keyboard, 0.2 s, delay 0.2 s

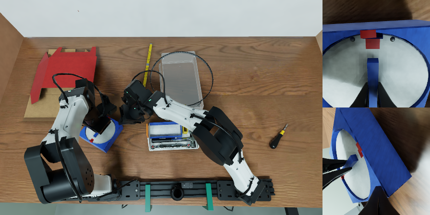R -183 749 232, -74 63 -24, 62 77 15, 0. L -264 744 207, -4 99 -10, 85 -2 -53, 10. Camera 820, -2 93 37, 100 2 0

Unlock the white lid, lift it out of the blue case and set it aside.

R> a3 r4 s1 j1 L> a1 f8 s4 k1 x10
